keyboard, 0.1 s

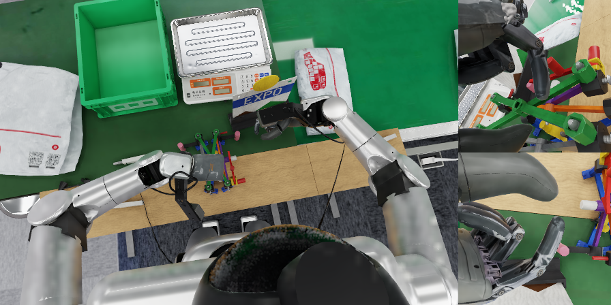R 91 801 235, -46 45 -77, -47 61 64, 19, tips 65 141 101, 66 141 131, 26 100 80, 23 99 84, 8 124 87. L -65 856 113, 1 99 14, -100 1 -2, 23, tips 39 -134 110, 22 -136 145, -11 -109 87, -17 -111 85, -26 -133 88. Camera 1008, 0 98 22, 100 0 0

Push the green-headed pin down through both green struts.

R> z3 L> a21 r2 s2 k1 q5 l1 z4
